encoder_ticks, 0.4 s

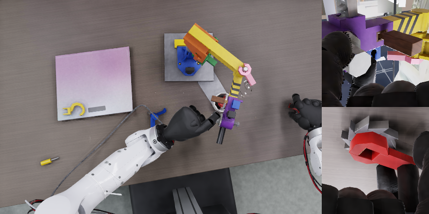R joints -23 -16 -45 -95 10 19 -42, 361 -413 14, 27 47 -84, -87 50 0, 30, tips 9 -121 196, 12 -166 193, -3 -123 118, 10 -123 107, 23 -120 99. L joints 51 -63 0 -76 47 -9 66, 363 -105 220, -12 -97 -21, 63 -24 74, 17, tips -17 127 194, -18 153 192, -27 122 116, -12 121 111, 6 120 104. Camera 347 50 1167, 8 -1 -100, -16 -99 0
1782,1871,1535,966,2166,2268,1573,30,9,-121,196,12,-166,193,-3,-123,118,10,-123,107,23,-120,99,2632,1337,2047,1189,2586,1943,2798,17,-17,127,194,-18,153,192,-27,122,116,-12,121,111,6,120,104

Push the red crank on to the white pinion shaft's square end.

1778,1863,1537,972,2170,2267,1570,17,13,-127,193,14,-160,189,-3,-123,118,10,-123,107,24,-120,99,2632,1337,2047,1189,2586,1943,2798,0,-17,127,194,-18,153,192,-27,122,116,-12,121,111,6,120,104
